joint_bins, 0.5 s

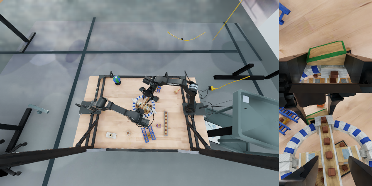R joints -21 112 90 -53 -44 -66, 39 -25 155, -58 42 -70, 62 79 -5, 39. L joints -18 126 104 -66 -16 -80, -99 32 79, 25 -12 -96, 48 88 1, 63. Camera -290 22 1046, 41 1 -91, 2 -100 0

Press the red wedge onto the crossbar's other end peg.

106 110 112 124 146 152 152 128 128 128 128 128 128 70
